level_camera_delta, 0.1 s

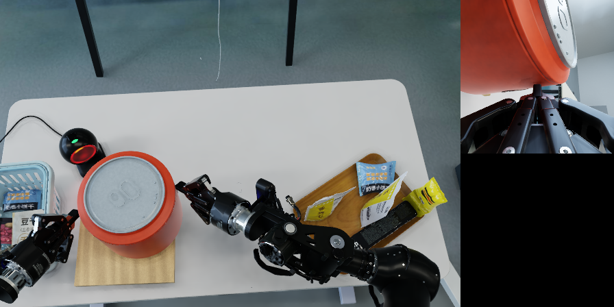R -104 912 312, -75 39 53, -12 -87 47, 0. L -327 912 250, 40 45 80, -15 -83 54, 0. Camera 1068, 0 92 39, 100 0 0

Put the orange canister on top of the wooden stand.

R510500501500500500500 L492500496500500500500
